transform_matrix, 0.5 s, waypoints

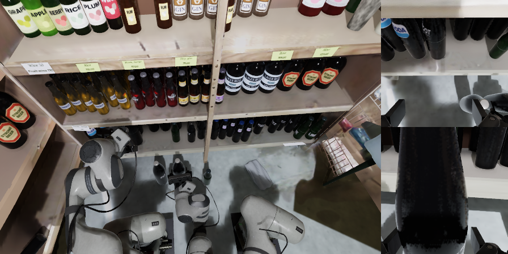R 356 104 -16, 91 7 -42, 7 -100 0, 88. L 347 342 333, 46 1 -89, 0 -100 -1, 88. Camera -94 37 1191, 53 -2 -85, -8 -100 -2
right matrix: 0.415 0.074 0.907 0.356 0.033 -0.997 0.066 0.104 0.909 0.003 -0.417 -0.016; gripper: 0.088
left matrix: 0.886 0.000 0.464 0.347 -0.003 -1.000 0.005 0.342 0.464 -0.006 -0.886 0.333; gripper: 0.088

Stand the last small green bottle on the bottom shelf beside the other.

right matrix: 0.459 -0.016 0.888 0.258 -0.003 -1.000 -0.016 0.078 0.888 0.004 -0.459 -0.002
